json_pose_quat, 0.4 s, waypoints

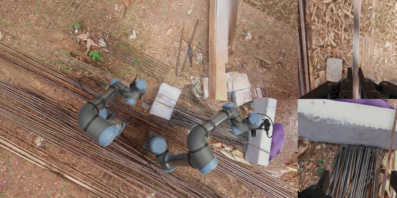R 454 -858 352, 9 -56 -83, -95 -30 10, 88. L 318 49 164, 1 -7 -100, 100 6 0, 9. Camera 0 1 1686, 20 -2 -98, 45 -89 11
{"right": {"position": [0.454, -0.858, 0.352], "rotation": [0.211, 0.781, -0.551, 0.206], "gripper": 0.088}, "left": {"position": [0.318, 0.049, 0.164], "rotation": [0.028, 0.685, 0.728, -0.023], "gripper": 0.009}}

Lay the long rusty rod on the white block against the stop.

{"right": {"position": [0.371, -0.959, 0.358], "rotation": [0.232, 0.667, -0.669, 0.231]}, "left": {"gripper": 0.000}}
